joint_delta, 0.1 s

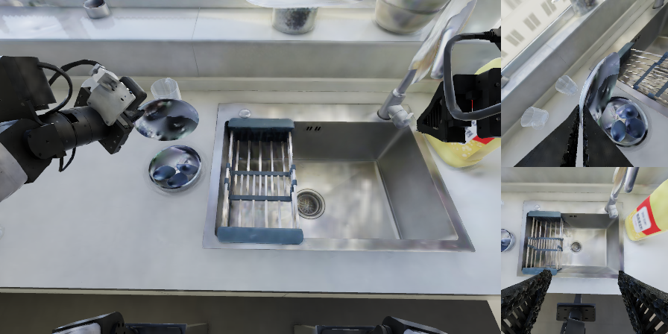R joints -13 76 100 -85 -6 -11, 270 -270 311, 49 1 -87, 0 -100 -1, 94. L joints 14 78 55 -14 32 52, 398 232 195, 77 -36 -52, -60 -68 -43, 6. Camera 55 1 548, 52 1 -85, 1 -100 0

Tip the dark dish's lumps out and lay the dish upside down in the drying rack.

L390503532553367543494
